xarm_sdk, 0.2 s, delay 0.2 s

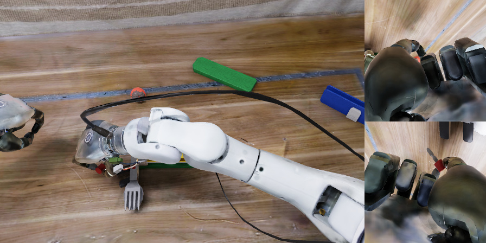R 484 161 73, 11 1 -99, -61 -79 -8, 13, tips -7 -147 241, -7 -168 241, 5 -144 145, 30 -140 147, 46 -147 132. L 555 287 142, 20 -7 -98, 92 -32 21, 0, tips -38 162 224, -40 169 226, -22 150 141, 1 149 140, 15 160 128. Camera 29 42 881, 57 -9 -82, -15 -99 0
right.set_servo_cartesian([483.8, 161.1, 73.4, -175.6, -4.3, -37.9])
right.set_gripper_position(119)
right.move_thumb(-6.6, -147.5, 241.2)
right.move_index(-7.3, -168.3, 241.5)
right.move_middle(4.7, -144.0, 145.3)
right.move_ring(29.8, -139.6, 146.7)
right.move_little(46.4, -147.1, 132.5)
left.set_servo_cartesian([554.8, 287.0, 142.3, 167.7, -0.2, 71.0])
left.set_gripper_position(0)
left.move_thumb(-37.6, 161.8, 223.5)
left.move_index(-39.9, 168.9, 225.7)
left.move_middle(-21.8, 149.8, 141.5)
left.move_ring(0.9, 149.0, 140.3)
left.move_little(15.2, 159.9, 128.1)

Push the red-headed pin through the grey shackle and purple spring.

right.set_servo_cartesian([490.6, 122.3, 106.2, -171.9, 4.8, -43.7])
right.set_gripper_position(0)
right.move_little(46.3, -147.3, 132.4)
left.set_servo_cartesian([554.8, 287.0, 142.2, 167.7, -0.2, 71.0])
